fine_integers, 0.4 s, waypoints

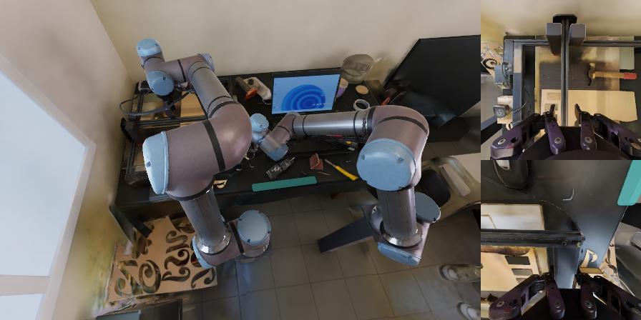R 352 392 73, 1 50 -87, -100 0 -1, 47. L 548 597 224, 0 0 -100, 100 0 0, 46. Camera -154 377 952, 50 -7 -87, -12 -99 1
35179,39232,7332,-19252,19228,5089,4684,54835,59652,22364,-22172,-22197,32,4649

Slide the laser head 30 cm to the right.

35176,39224,7338,-19265,19242,5087,631,54808,65519,22951,-16432,-26760,-38,4661
